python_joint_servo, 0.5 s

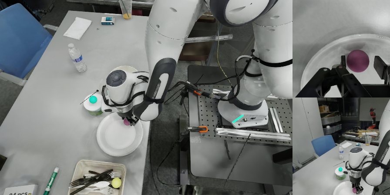R joints 0 34 7 -131 -10 164 -41, 501 78 -18, -2 2 -100, -84 55 3, 52. Camera 378 403 776, 5 -51 -86, -100 -9 0
arm.servo_j([-0.002, 0.587, 0.118, -2.286, -0.175, 2.854, -0.721])
arm.gripper.move(0.052)

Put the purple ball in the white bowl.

arm.servo_j([0.034, 0.613, 0.086, -2.277, -0.194, 2.884, -0.694])
